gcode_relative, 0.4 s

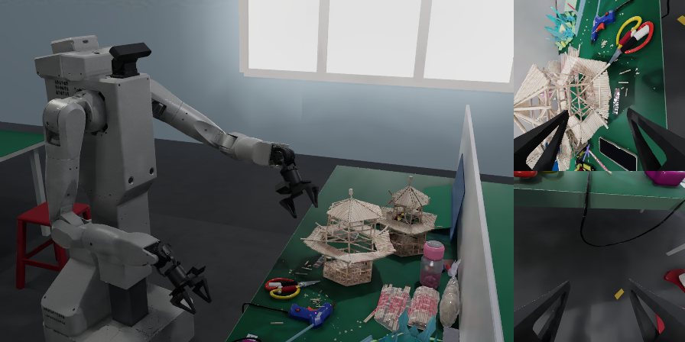R 604 -267 -41, 78 -5 -62, 3 -99 11, 89. L 801 91 202, 58 -32 -75, -80 -9 -59, 89. Base. Camera 1472 -1399 941, -47 81 -34, 87 50 0

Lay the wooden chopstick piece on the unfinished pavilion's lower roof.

T2 G91 G1 X-18.5 Y-0.7 Z4.5 A0.2 B0.4 C-0.2 S90.0
